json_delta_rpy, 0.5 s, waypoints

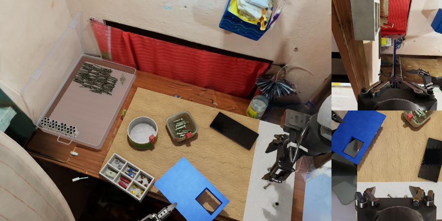R 288 -301 183, 9 15 -99, 84 -54 -1, 79. L 270 -40 98, 37 -93 4, 1 5 100, 4. Camera 123 27 896, 49 -14 -86, -27 -96 0

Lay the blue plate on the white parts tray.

{"right": {"position": {"x": -0.2, "y": 0.0, "z": -0.1}, "rotation": {"roll": 0.0, "pitch": -0.1, "yaw": 0.0}, "grip": 0.90}, "left": {"position": {"x": 92.8, "y": 151.5, "z": 0.5}, "rotation": {"roll": 2.6, "pitch": -0.3, "yaw": 13.8}, "grip": 0.00}}
